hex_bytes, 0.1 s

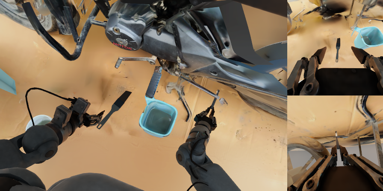R 293 1109 329, 43 50 75, -86 -4 51, 10. L -184 975 296, 36 72 59, 85 0 -53, 79. Camera 1214, 0 94 33, 100 0 0

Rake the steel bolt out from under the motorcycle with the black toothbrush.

8318007918108107FEFFF800800800800800800375
